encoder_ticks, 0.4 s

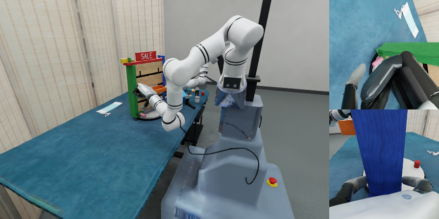R joints 49 -94 -7 -76 -51 64 41, 442 -136 87, 16 95 -25, 98 -18 -5, 61, tips -4 85 134, -14 136 153, -15 87 76, -34 79 72, -51 80 66. L joints -46 -98 15 -66 77 97 37, 446 155 159, 57 -36 -74, 47 -59 66, 71, tips 5 78 138, 19 141 152, 21 87 84, 37 78 73, 54 80 67. Camera 1 906 486, 34 -85 -40, -93 -37 -1
2607,973,1969,1185,1470,2777,2516,61,-4,85,134,-14,136,153,-15,87,76,-34,79,72,-51,80,66,1523,937,2223,1292,2922,3149,2471,71,5,78,138,19,141,152,21,87,84,37,78,73,54,80,67

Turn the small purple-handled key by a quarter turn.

2607,973,1969,1185,1470,2777,2516,56,-4,84,135,-14,135,153,-15,87,76,-34,79,72,-51,80,66,1495,984,2177,1217,2846,3058,2327,80,5,78,138,19,142,151,21,87,84,37,78,72,54,80,67
